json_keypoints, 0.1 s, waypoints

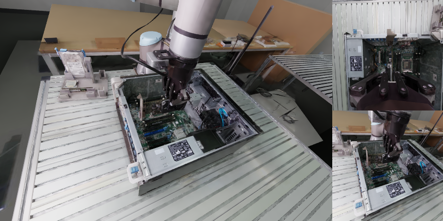R 461 -95 213, 3 -6 -100, -100 -2 -3, 16. Camera 710 -269 518, -55 38 -74, 39 90 17
{"arm": {"points": [457.5, -87.9, 332.4, 478.8, -94.2, 213.2, 443.3, -94.9, 212.2]}}

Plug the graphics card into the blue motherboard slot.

{"arm": {"points": [454.8, -97.2, 222.6, 467.9, -104.0, 103.1, 447.9, -104.1, 102.6]}}
